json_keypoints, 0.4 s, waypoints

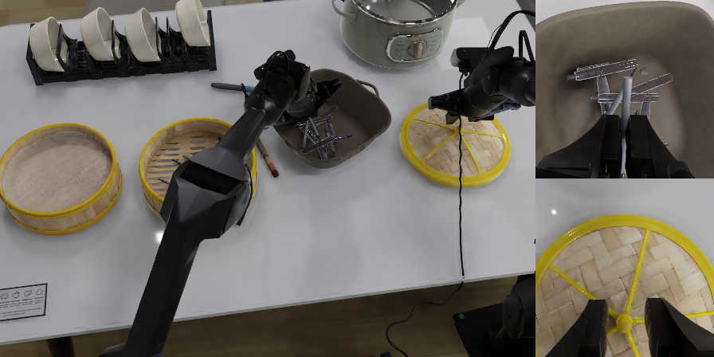R 431 -354 74, 44 -6 -90, -15 -99 -1, 24. L 489 -64 77, 40 -29 -87, 13 -92 37, 2. Camera -298 165 966, 59 -12 -80, -18 -98 1
{"right": {"points": [378.7, -347.4, 182.0, 434.2, -332.7, 74.4, 427.8, -375.9, 74.0]}, "left": {"points": [440.5, -28.8, 181.4, 490.1, -74.1, 81.3, 487.2, -53.5, 73.1]}}

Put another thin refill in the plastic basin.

{"right": {"points": [378.7, -347.3, 182.0, 434.3, -332.4, 74.5, 427.8, -375.8, 74.0]}, "left": {"points": [442.2, -31.0, 167.7, 489.9, -74.4, 66.1, 487.5, -55.9, 58.9]}}
